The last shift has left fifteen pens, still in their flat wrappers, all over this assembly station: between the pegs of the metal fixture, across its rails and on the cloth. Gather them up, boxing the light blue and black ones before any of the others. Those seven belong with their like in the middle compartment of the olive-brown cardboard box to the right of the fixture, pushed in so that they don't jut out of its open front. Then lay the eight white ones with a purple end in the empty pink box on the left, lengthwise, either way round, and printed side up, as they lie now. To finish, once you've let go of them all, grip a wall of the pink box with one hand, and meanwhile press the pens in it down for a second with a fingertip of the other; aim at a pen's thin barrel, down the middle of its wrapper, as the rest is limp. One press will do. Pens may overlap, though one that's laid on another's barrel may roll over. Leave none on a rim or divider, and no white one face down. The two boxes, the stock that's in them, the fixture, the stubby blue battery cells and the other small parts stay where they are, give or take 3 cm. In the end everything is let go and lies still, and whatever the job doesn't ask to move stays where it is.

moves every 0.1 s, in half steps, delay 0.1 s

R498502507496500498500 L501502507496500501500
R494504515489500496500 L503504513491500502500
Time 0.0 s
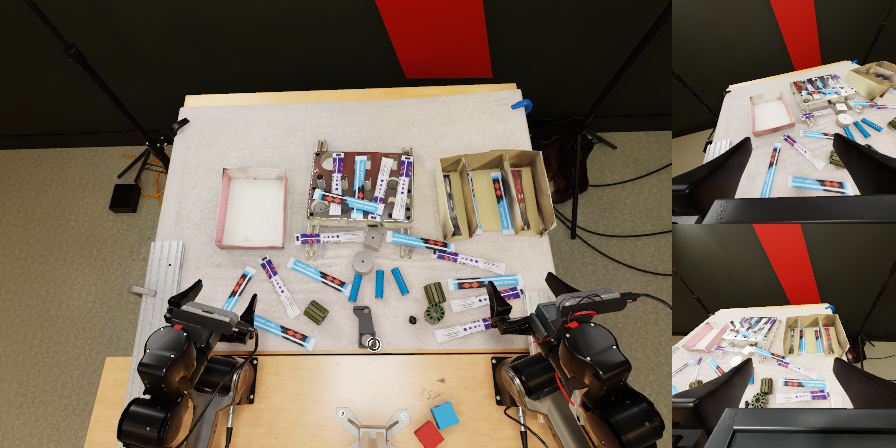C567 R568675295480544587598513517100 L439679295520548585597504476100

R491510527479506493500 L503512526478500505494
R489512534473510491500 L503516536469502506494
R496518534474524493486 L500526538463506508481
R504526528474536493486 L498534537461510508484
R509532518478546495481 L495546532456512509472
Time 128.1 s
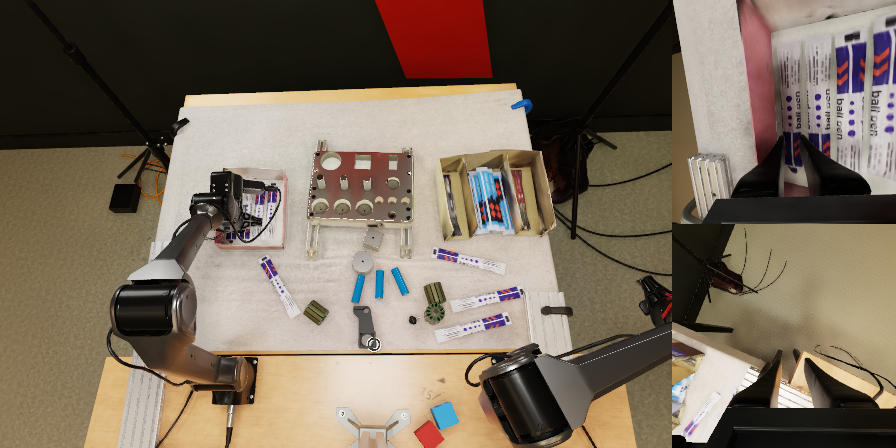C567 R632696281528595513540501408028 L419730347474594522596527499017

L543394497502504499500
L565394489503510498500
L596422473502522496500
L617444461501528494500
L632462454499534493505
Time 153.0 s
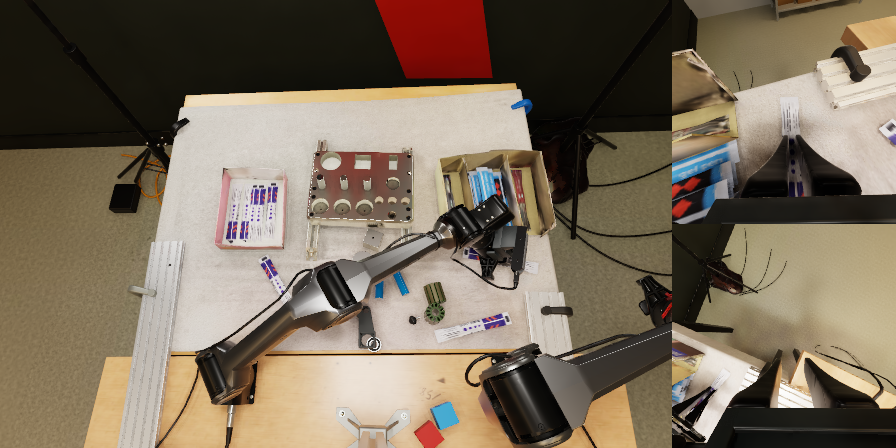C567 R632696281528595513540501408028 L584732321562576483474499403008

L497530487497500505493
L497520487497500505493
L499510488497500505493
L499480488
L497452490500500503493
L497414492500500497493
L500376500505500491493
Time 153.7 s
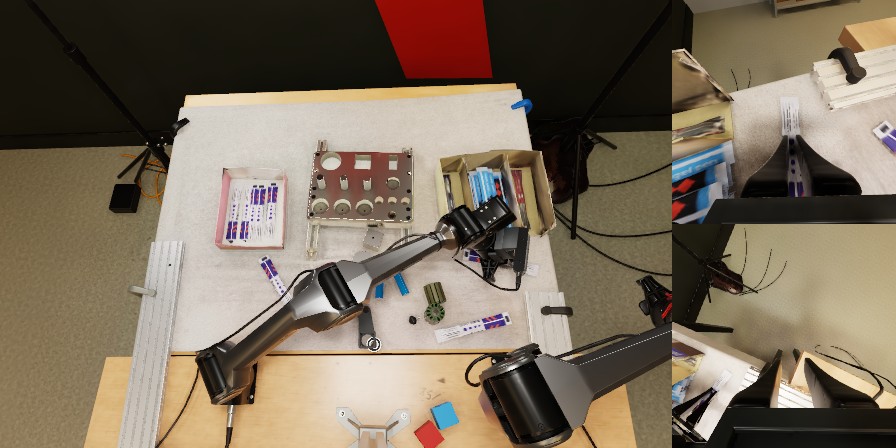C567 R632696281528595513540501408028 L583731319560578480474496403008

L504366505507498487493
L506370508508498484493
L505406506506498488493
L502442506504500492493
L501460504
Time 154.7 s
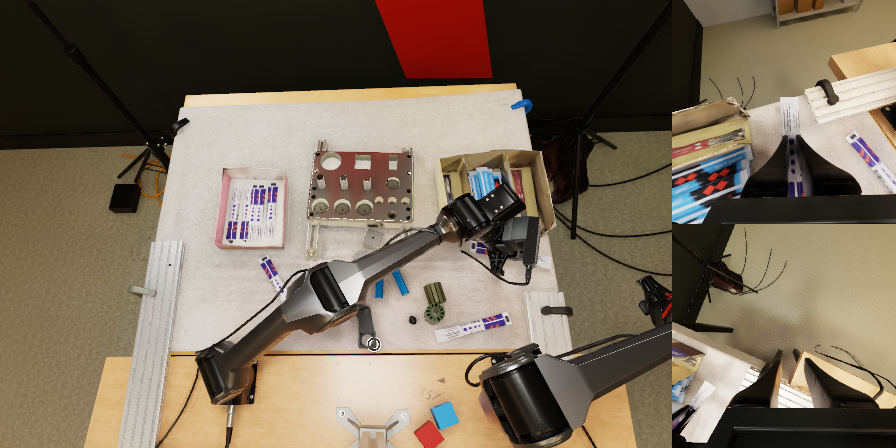C567 R632696281528595513540501408028 L584714319564575483474500403008

L501482504
L500490503
hold
hold
hold
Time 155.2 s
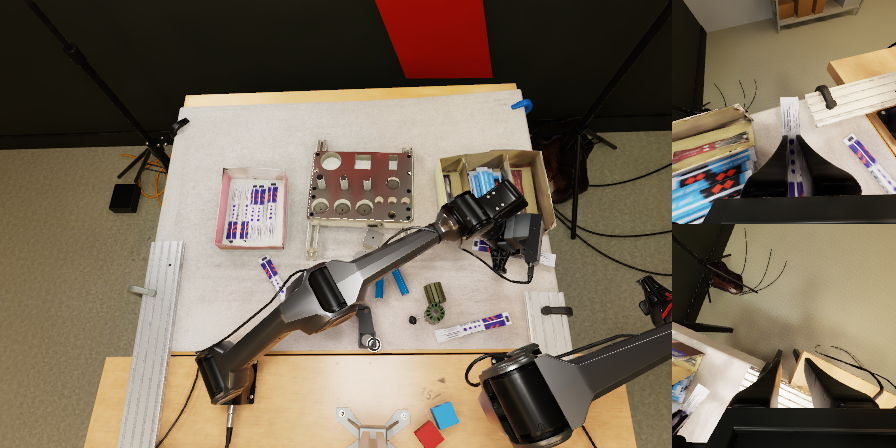C567 R632696281528595513540501408028 L584711319565574483474500403008

L487492503498496501493
L475480507498490501493
L442464517500478503493
L419454533500466500493
L393460546503456500493
L380472554503450500493
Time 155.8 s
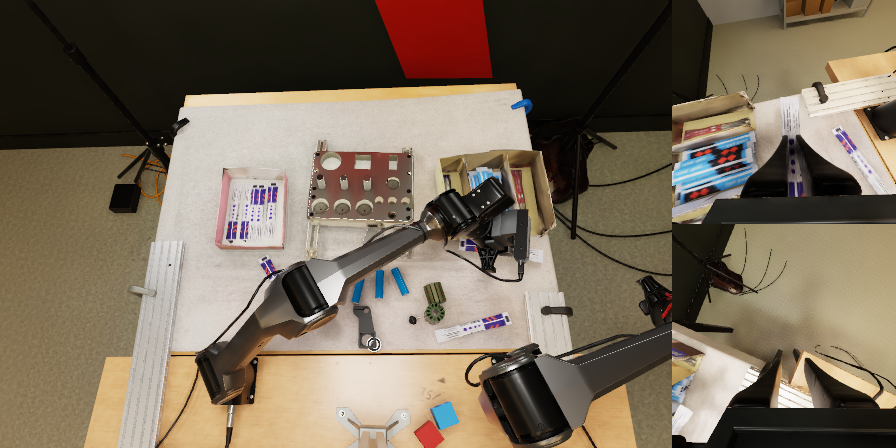C567 R632696281528595513540501408028 L569703322566575493490499401008

L371488556503446500493
L368498556501444502493
L367500554501444502493
L366500552501444502493
L366498552501444502493
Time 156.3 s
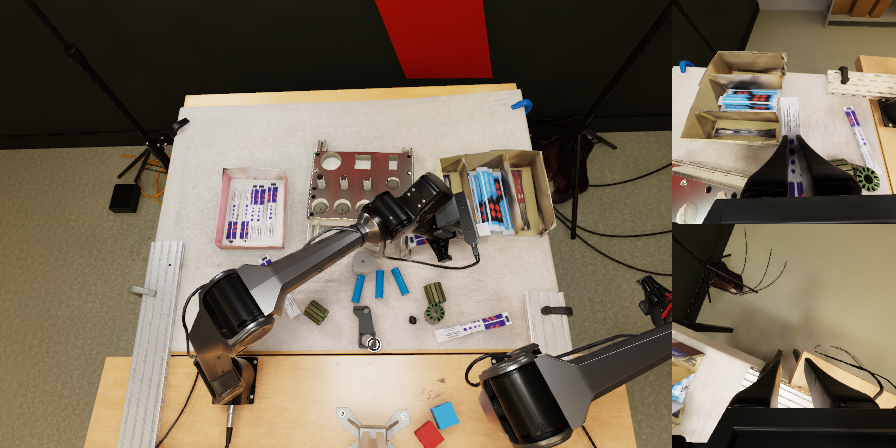C567 R632696281528595513540501408028 L544701330563576514521500402008

L364498551501444502493
L363500552501444502493
L362500551500444500493
L362500551498444501493
L360500549498444501493
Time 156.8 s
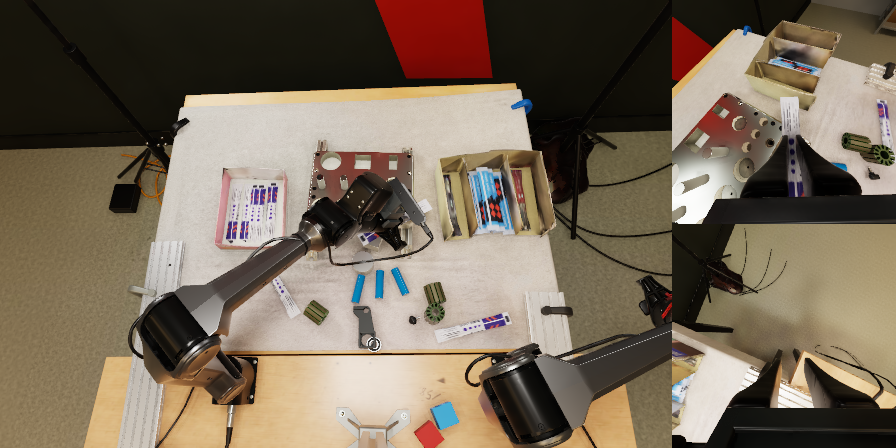C567 R632696281528595513540501408028 L516699338554577535554500416009

L359500547500444503493
L356502547500444503493
L356506547500444503493
L357508544497444502493
L355512543497446502493
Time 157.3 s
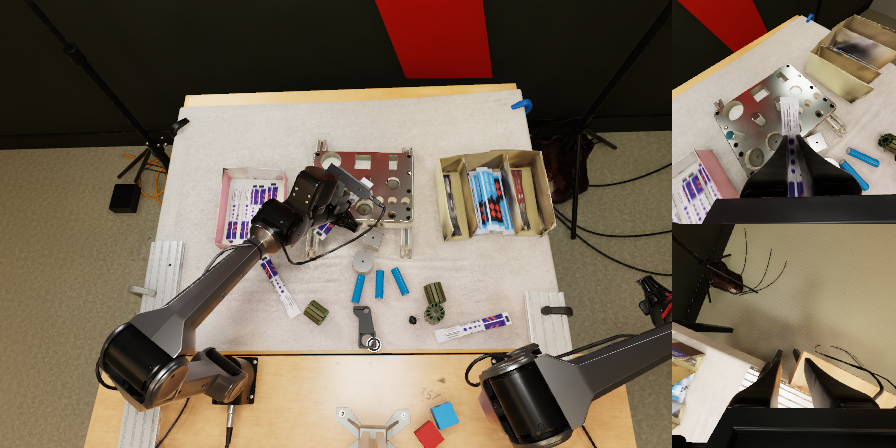C567 R632696281528595513540501408028 L488697347538577552581500441009

L356514540497446502493
L356528537497446502493
L360542536497448502493
L365562535497450502493
L370574536498450501493
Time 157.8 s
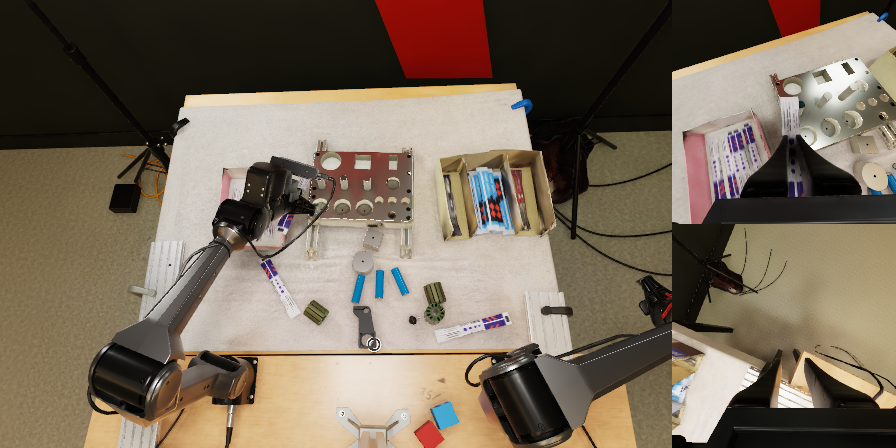C567 R632696281528595513540501408028 L461701354519578560596499471009

L379586534498452501493
L385594532497456502493
L413604525497466502493
L437610517498476501493
L463604508498484501493
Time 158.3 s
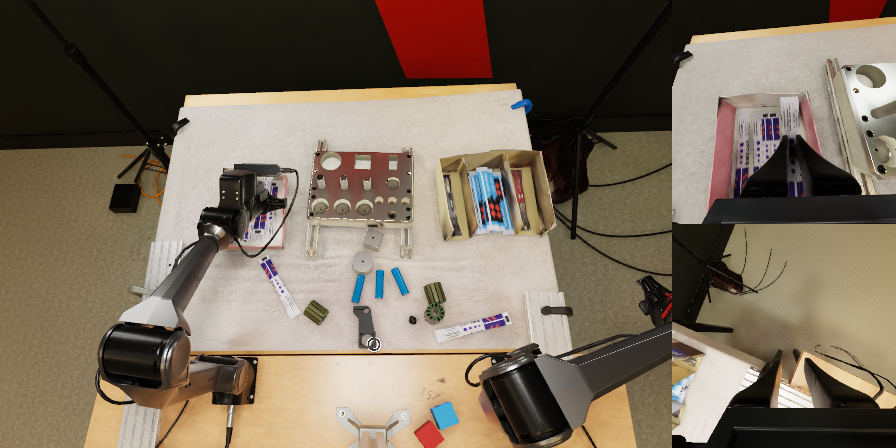C567 R632696281528595513540501408028 L441720360504579562600498496009

L481594502500490503493
L488566501500494503493
L490546500501494502493
L492528499
L492520499
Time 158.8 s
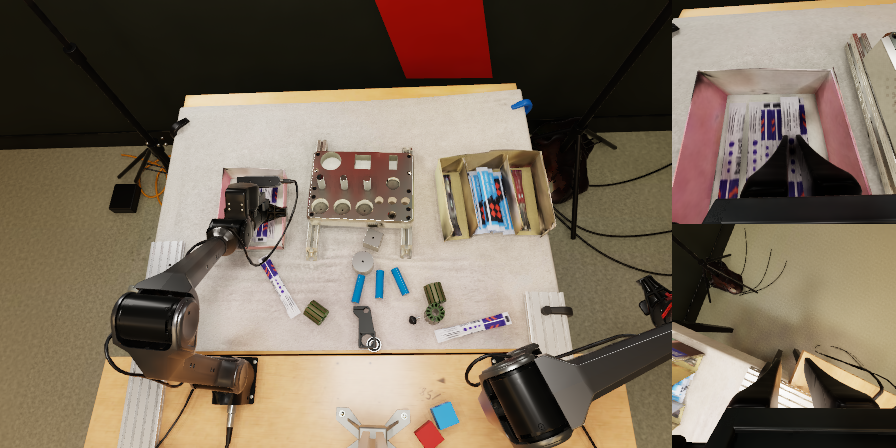C567 R632696281528595513540501408028 L440729360503578562600498498009

L492516496497494502493
L492516496497496502493
L492516496497496502493
L492516496497496502493
L493512495
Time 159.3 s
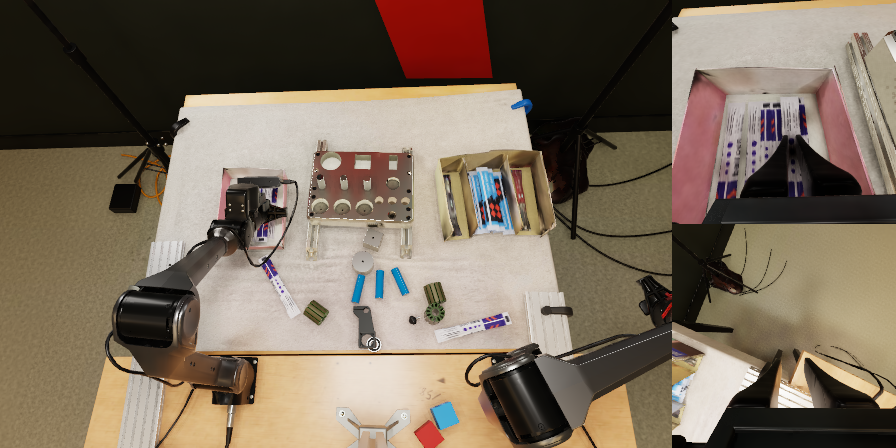C567 R632696281528595513540501408028 L440730360503579562600498498008

L495508497
L496506498
L498504497
L498504497
L499504496
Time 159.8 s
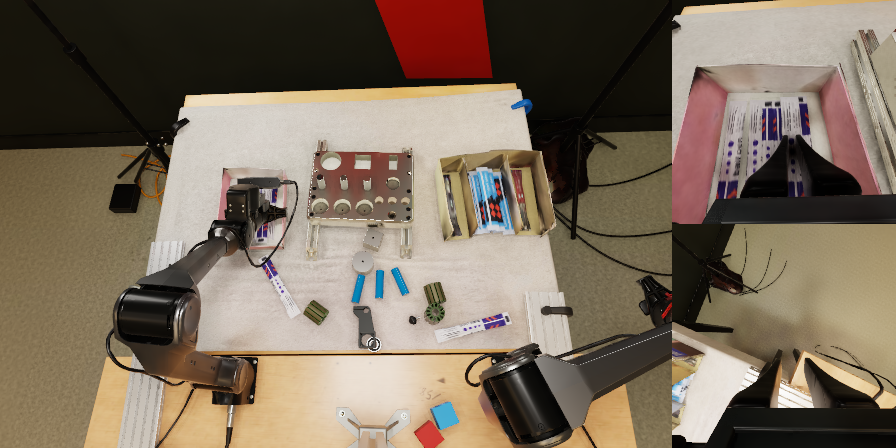C567 R632696281528595513540501408028 L439730360501578562600499499008

L499504496
L500504497
L500504497
L500504497
L500504497
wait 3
L499502498500500500514
L499502498500500500509
L499502498500500500506
hold
hold
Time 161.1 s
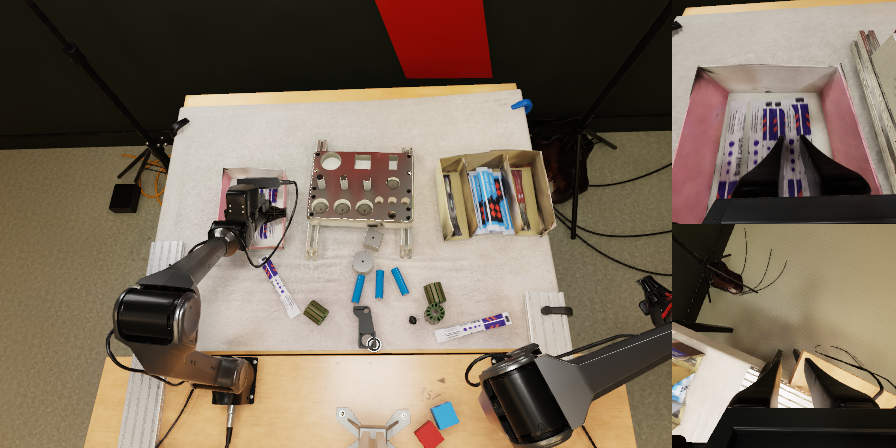C567 R632696281528595513540501408028 L439730360501578563600499499017

hold
L500486497
L500470497498498501500
L505430496
L509390498
L540374489506512498500
L571378477509522498500
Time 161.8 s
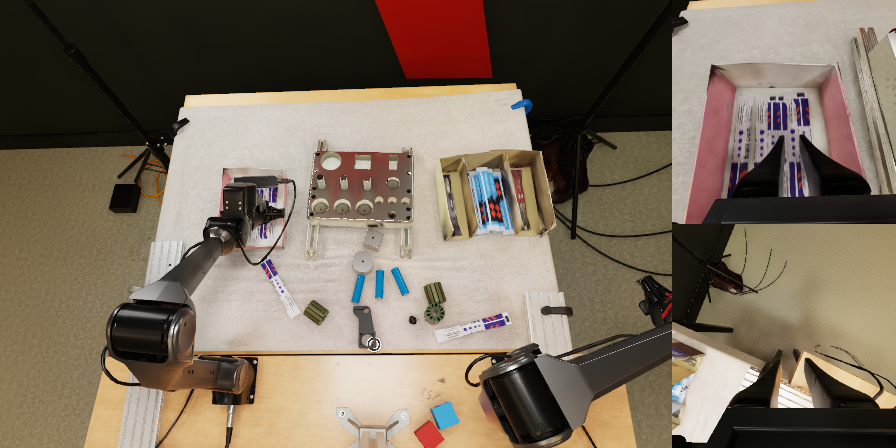C567 R632696281528595513540501408028 L441719356501581558600500498017

L602410452506534498500
L619436437506540498500
L628454430506542498506
L630468423504544499506
L630476423503544498506
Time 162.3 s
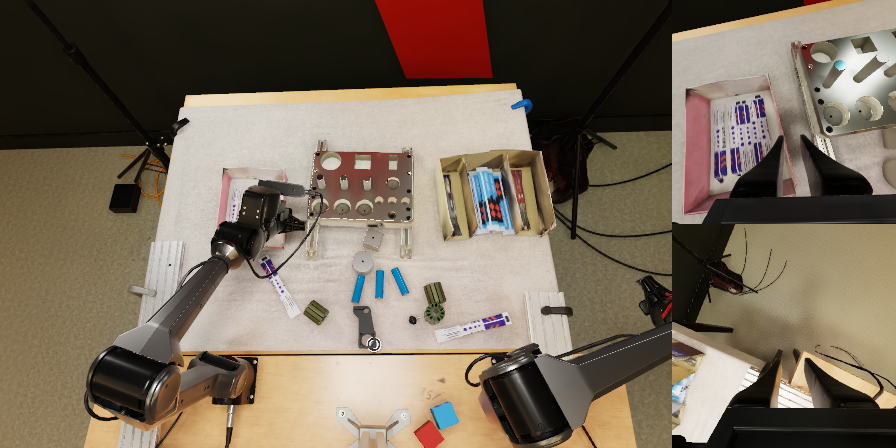C567 R632696281528595513540501408028 L461712343515582556597500474022

L630478423505542496500
L629478424505540496505
L629478421505540496500
L627476422505540496500
L630478423503542495500
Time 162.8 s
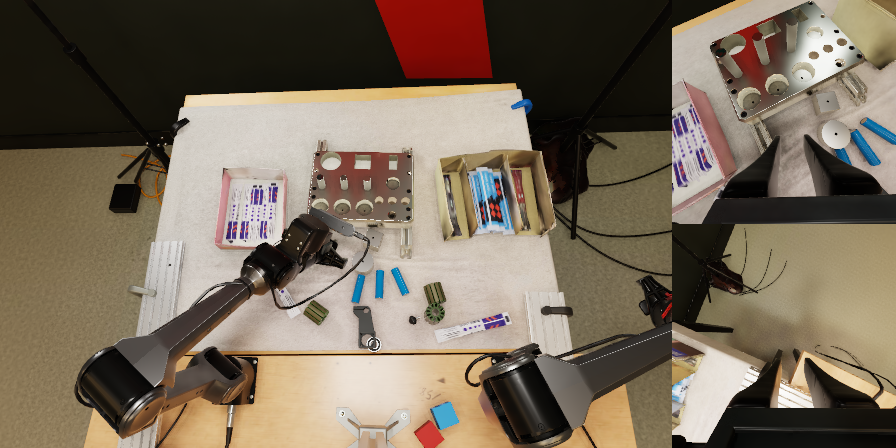C567 R632696281528595513540501408028 L488713324531583546583500444028

L631478424503542495500
L636478423503540495500
L637476422503540495500
L637476422503540495500
L637478422502542496500
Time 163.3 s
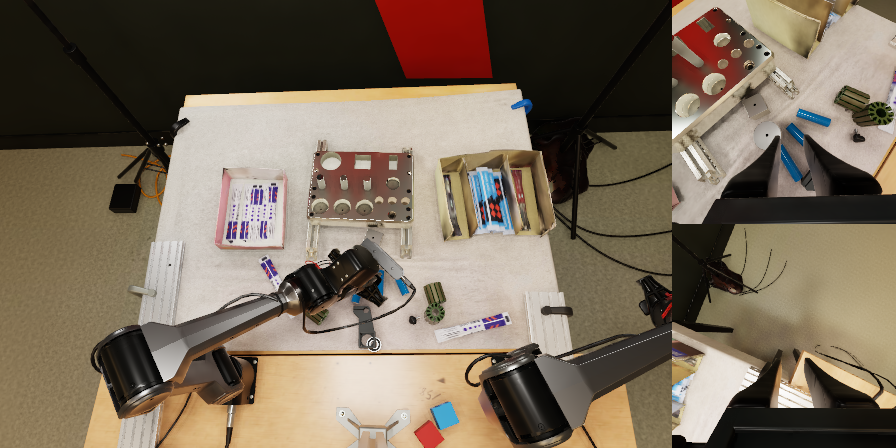C567 R632696281528595513540501408028 L513715307542584534563500422028

L638478419502542496500
L638478417501542494500
L638478414501544494500
L637484412501544494500
L634492412501546494500
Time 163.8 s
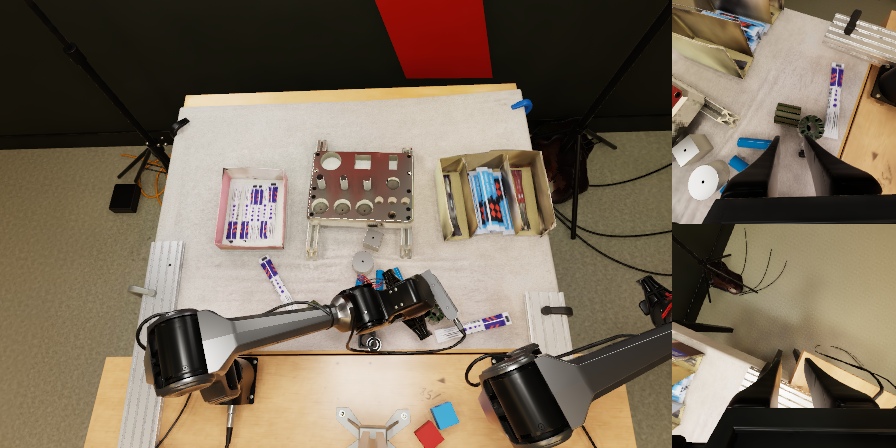C567 R632696281528595513540501408028 L536716293547585523543501410028

L610496429499538493500
L586496445499530493500
L555486467499518493500
L538476480501510492500
L527468489500506490500
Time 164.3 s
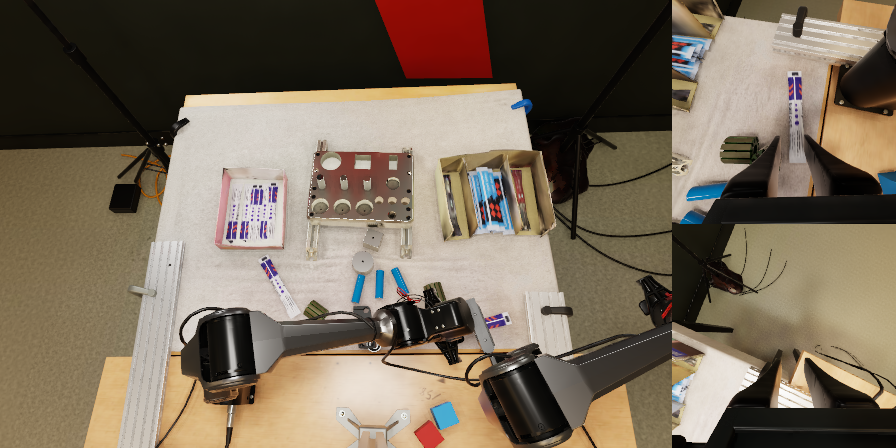C567 R632696281528595513540501408028 L548721284549586515527501404028

L524468491500506490500
L524468491500506490500
L524468491500504490500
L519472492499504493500
L511480494501502494500
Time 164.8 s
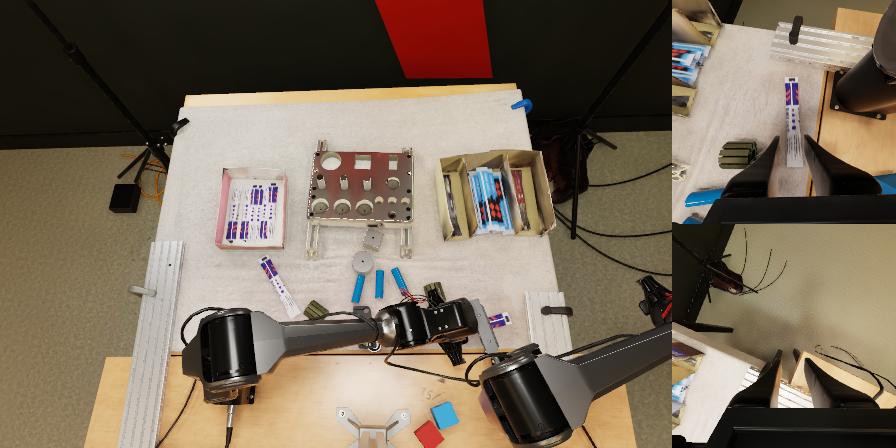C567 R632696281528595513540501408028 L551719284551585514526500403028

L505488496
L502494499
L500494500
L500496500
hold
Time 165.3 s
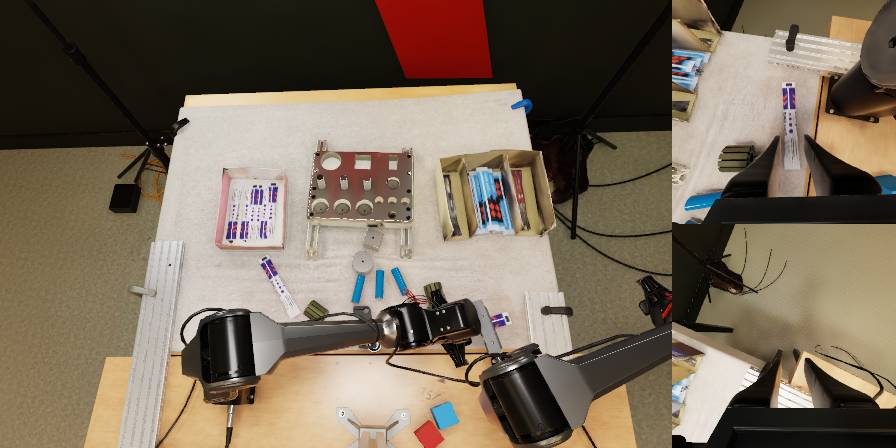C567 R632696281528595513540501408028 L551718283552584514525500403028

hold
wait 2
L504516502
L510532503500500497500
L517560505
L519586505500500497500
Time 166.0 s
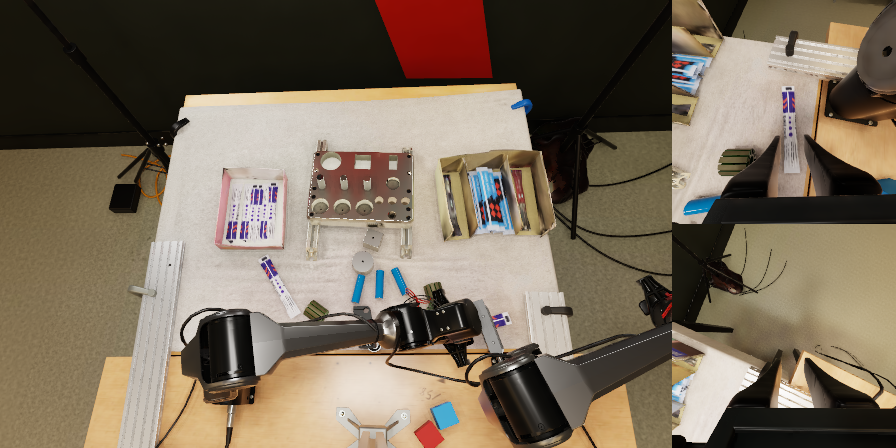C567 R632696281528595513540501408028 L554721283555582514525500403028

L512574503
L508562501
L508552501
L507544502
L503540500
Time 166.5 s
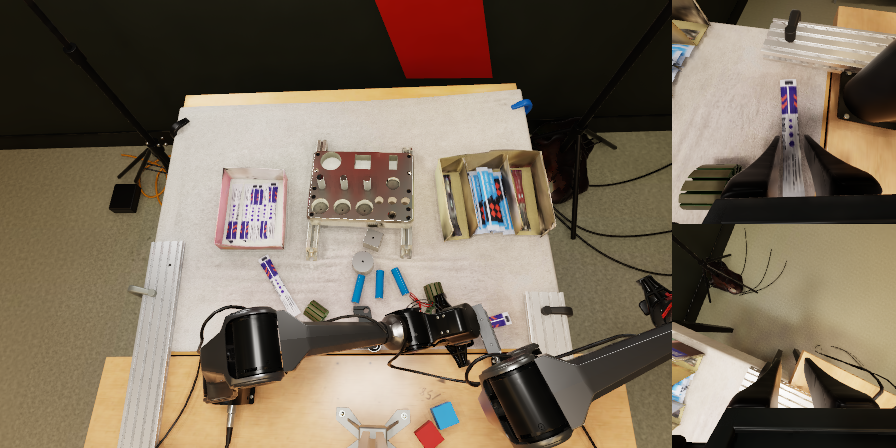C567 R632696281528595513540501408028 L556730284556581514525500403028

L498528501500500503472
L494526502499500506472
L493524501499500506485
L493520501499500506493
L493520501499500506493
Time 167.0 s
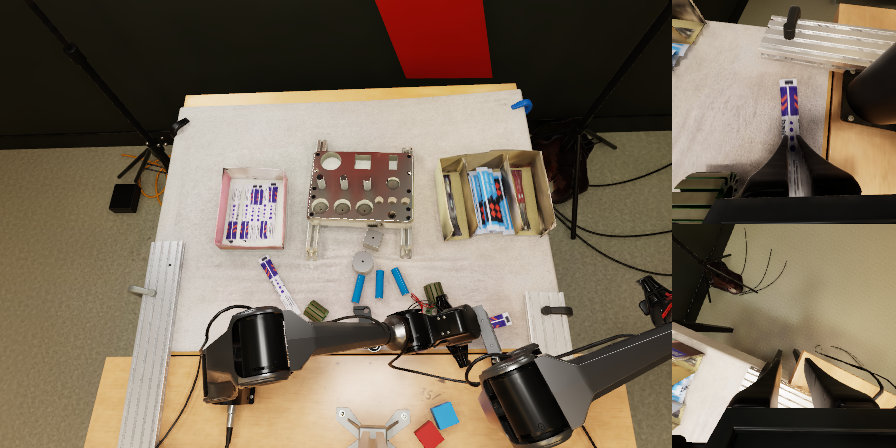C567 R632696281528595513540501408028 L557731284557581514525500403008

L493520501499500506493
L493512501
L493504501
L493476501
L492450503
L481426515
L475404527
L479410535
L478428537
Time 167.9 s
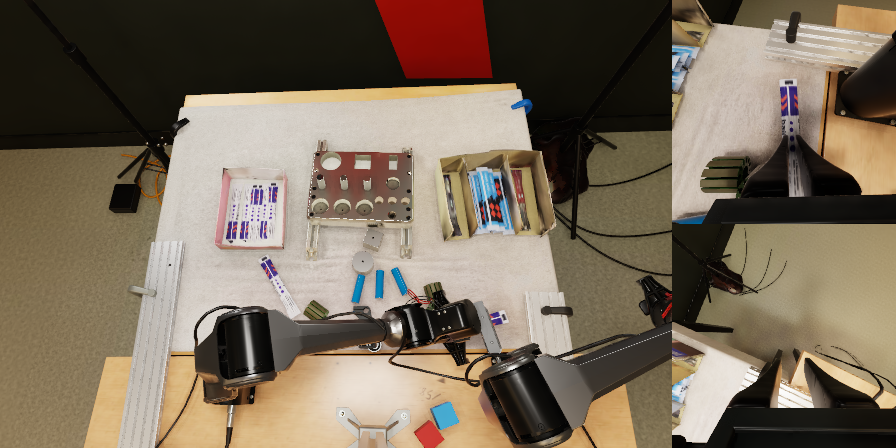C567 R632696281528595513540501408028 L553721287553583514525500403008

L486456524
L493472513
L497480505
L498482501
L498482501
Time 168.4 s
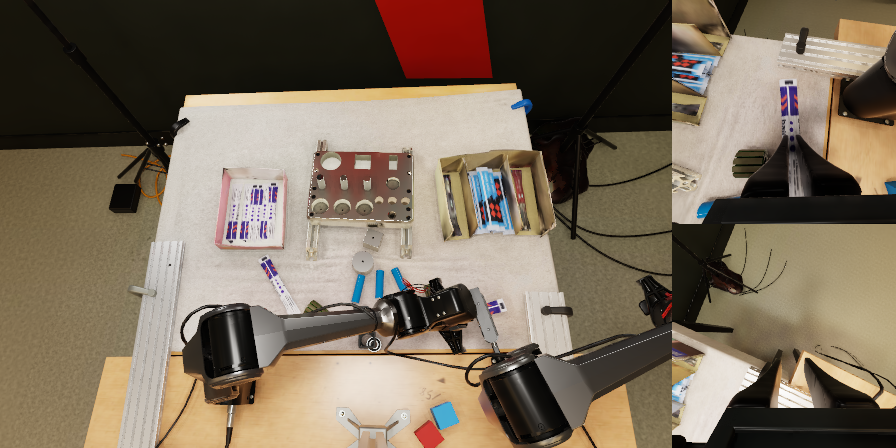C567 R632696281528595513540501408028 L551718289554583514525500403008

L498482501
L500484503
L500490503
L500496503
hold
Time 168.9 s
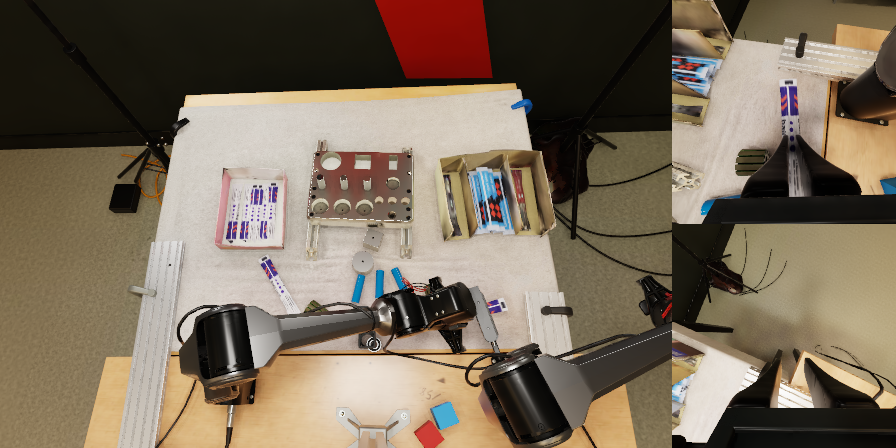C567 R632696281528595513540501408028 L551716289555583514525500403008

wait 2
L482488509500494500493
L464480518500488500493
L427474540500478500493
L397476556501468502493
L375486568502460503493
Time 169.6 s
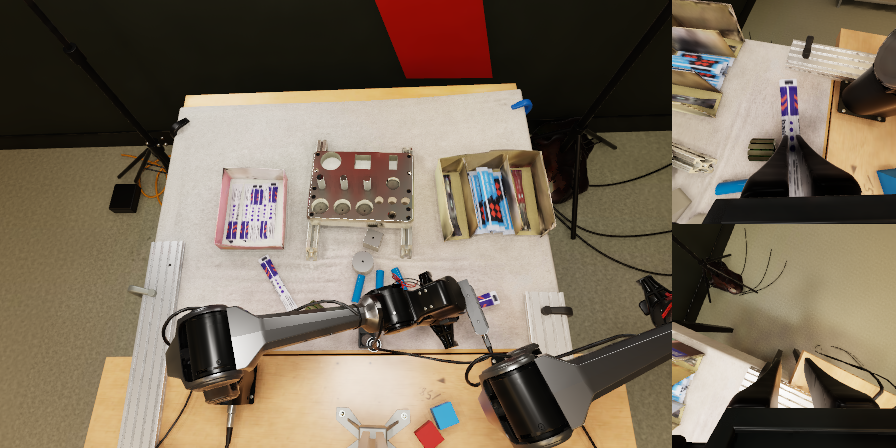C567 R632696281528595513540501408028 L542711293555582517531499405008

L366494572502456503493
L365500574502456503493
L365500574502456503493
L366500572502456503493
L365500571502456506493
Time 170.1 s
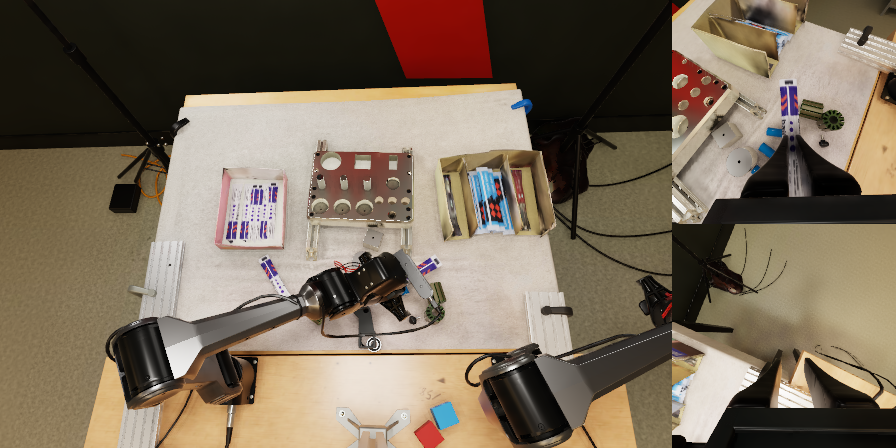C567 R632696281528595513540501408028 L515709308547582533557500418008

L365500571502456506493
L364500569501456504493
L364502569501456504493
L362502568501458504493
L362504568502458506493
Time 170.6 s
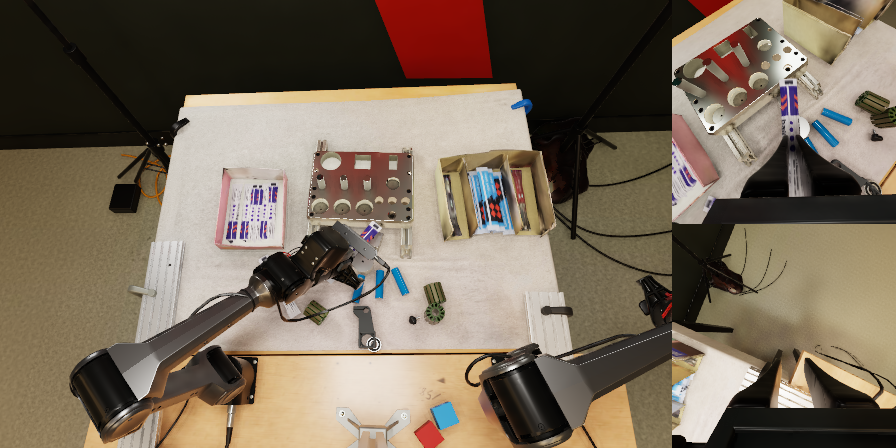C567 R632696281528595513540501408028 L488707322534582546579502439008

L364506567501460507493
L364506564499460506493
L366506562498462504493
L367510561498462504493
L369512563498462504493
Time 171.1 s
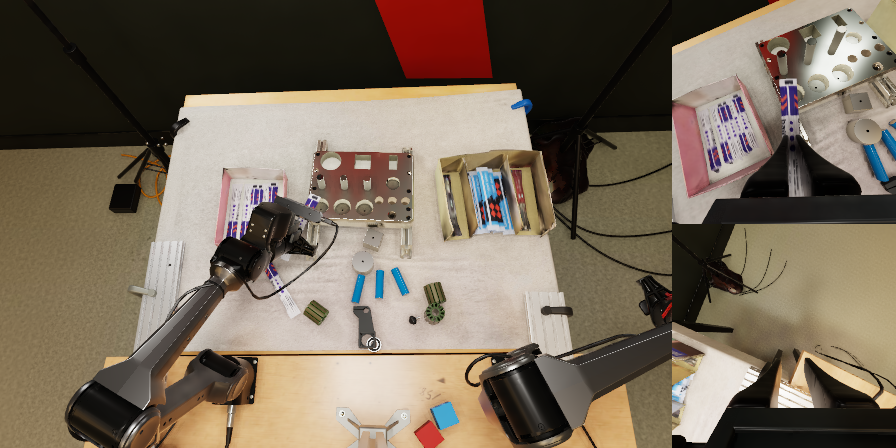C567 R632696281528595513540501408028 L459707336516583554594504465008

L371514566497462502493
L372514570498464501493
L376522572501464502493
L379530570501464502493
L407558556501472502493
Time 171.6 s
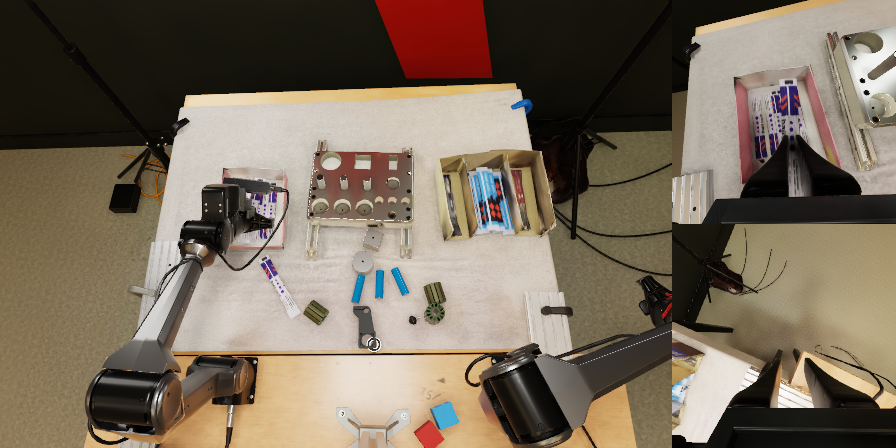C567 R632696281528595513540501408028 L432711348500584555599506492008

L432580543501480502493
L464592526501490502493
L483598511
L492578503
L497554502
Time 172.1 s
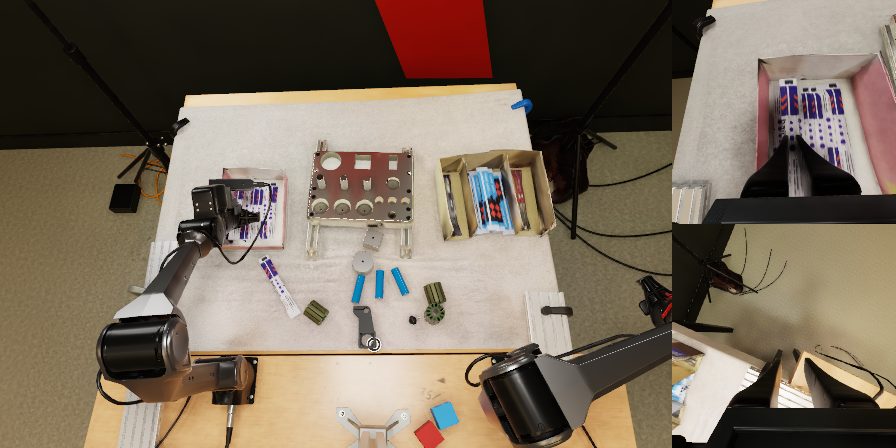C567 R632696281528595513540501408028 L424726353495584554600506500008

L498528501
L498516501
L500512500
L499514498
L499514498
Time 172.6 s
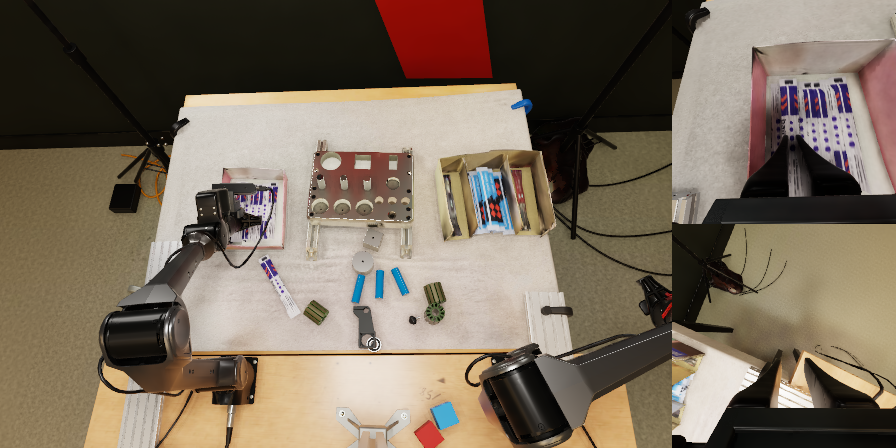C567 R632696281528595513540501408028 L424728353495583555600506500008

L499514498
L500510497
L500506497
hold
hold
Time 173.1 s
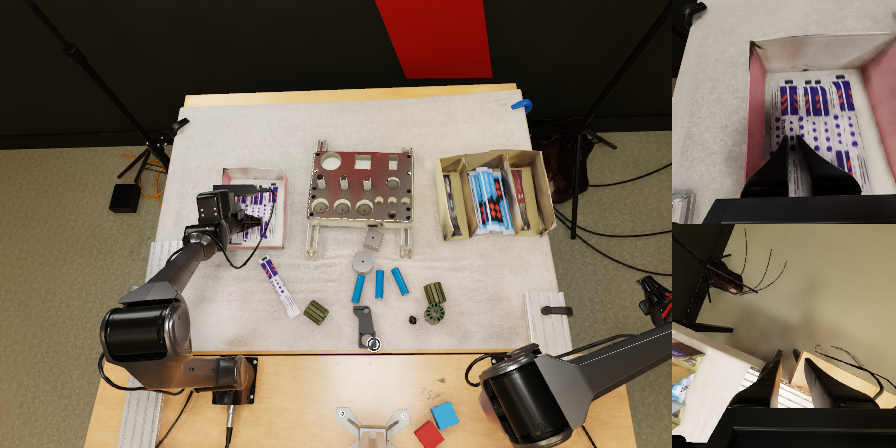C567 R632696281528595513540501408028 L424730353495584555600506500009

hold
hold
L500500500500500500514
L500500500500500500509
L499500498500500500506
L499500498
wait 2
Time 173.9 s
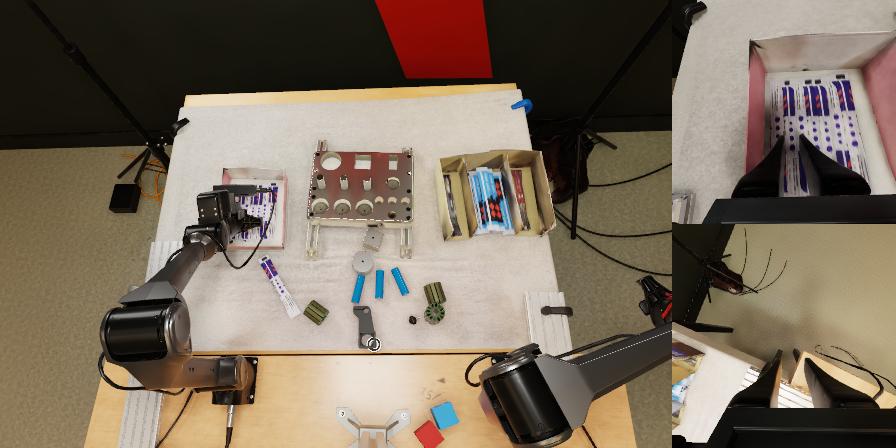C567 R632696281528595513540501408028 L424730353495584554600506500017

L500486500
L500474500
L503436498
L505402496498498501500
L520398474493488498500
L534414450486480498500
L551446419478468495510
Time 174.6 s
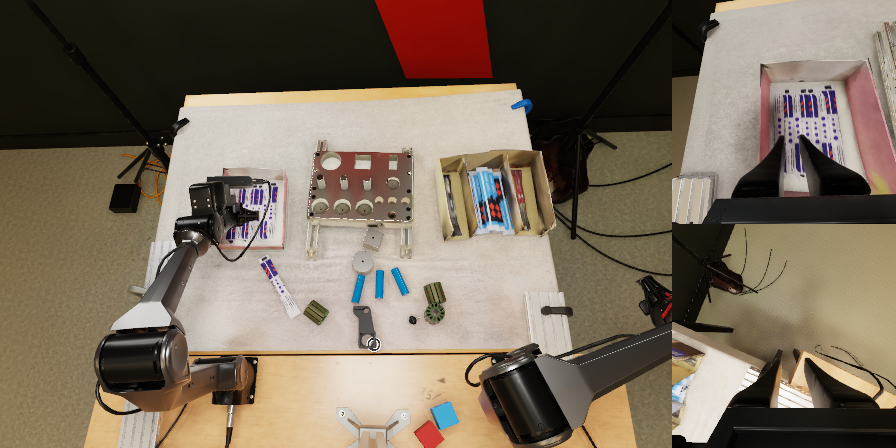C567 R632696281528595513540501408028 L427715348493586550600505506019

L559468400472462494510
L561482390471458489509
L562488388471456489500
L563494386473454488500
L563500386473454488500
